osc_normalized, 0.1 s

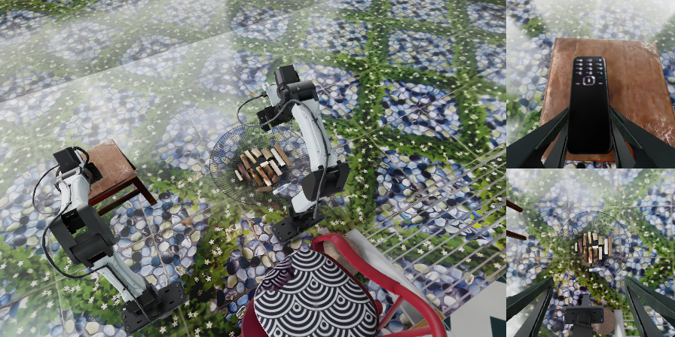R 277 -336 462, 45 0 -89, -2 -100 -1, 98. L 520 329 286, 62 9 -78, 16 -99 1, 50. Camera -253 63 1205, 45 -27 -85, -51 -86 0

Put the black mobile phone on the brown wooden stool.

[0.000, 0.000, 0.000, 0.000, 0.000, 0.000, -1.00, 0.000, 0.000, 0.000, 0.005, 0.002, -0.004, 0.12]
